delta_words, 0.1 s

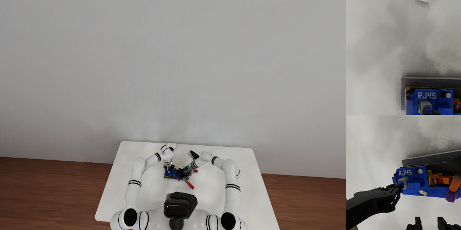R 44 1182 377, -61 78 -14, 78 55 -30, 30. L -32 1209 432, -2 100 -9, 99 1 -10, 11. Camera 1338, 0 75 66, 100 0 0

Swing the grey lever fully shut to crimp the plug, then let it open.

R right 18 down 3 near 10 tipaway 6 ccw 6 tipright 4 open 1 L close 11
